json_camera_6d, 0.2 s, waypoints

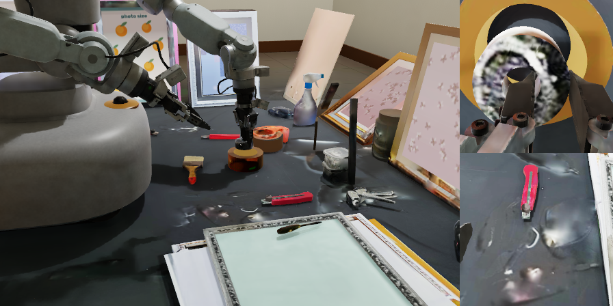R -62 -74 1053, 77 45 45, 31 36 -88, 92. L 58 -30 1442, 7 93 35, 53 27 -81, 20. Camera 600, 0 -93 -38
{"right": {"position": [-0.062, -0.074, 1.053], "rotation": [0.555, -0.821, -0.136, 0.310, 0.355, -0.882], "gripper": 0.092}, "left": {"position": [0.058, -0.030, 1.442], "rotation": [0.848, -0.244, 0.471, 0.525, 0.267, -0.808], "gripper": 0.020}}

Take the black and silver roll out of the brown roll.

{"right": {"position": [-0.062, -0.074, 1.053], "rotation": [0.555, -0.821, -0.136, 0.310, 0.355, -0.882], "gripper": 0.092}, "left": {"position": [0.061, -0.038, 1.435], "rotation": [0.849, -0.247, 0.467, 0.522, 0.259, -0.813], "gripper": 0.000}}
